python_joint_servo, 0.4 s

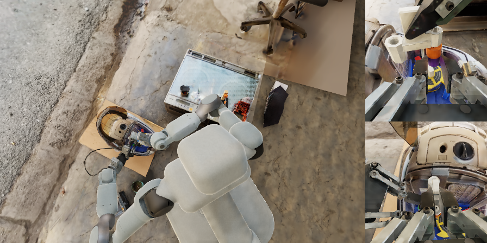R joints -13 84 -65 95 81 -25 52, 391 263 265, 50 51 -70, 72 -69 0, 8. L joints 84 -30 -14 -88 -36 -15 38, 374 251 218, 49 -74 -46, -83 -56 1, 16. Camera 23 89 1531, 23 -13 -96, -49 -87 0
right.servo_j([-0.232, 1.469, -1.140, 1.650, 1.416, -0.442, 0.912])
right.gripper.move(0.008)
left.servo_j([1.460, -0.521, -0.247, -1.541, -0.628, -0.265, 0.670])
left.gripper.move(0.016)

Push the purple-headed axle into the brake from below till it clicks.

right.gripper.move(0.000)
left.servo_j([1.461, -0.521, -0.248, -1.543, -0.628, -0.264, 0.668])
left.gripper.move(0.029)
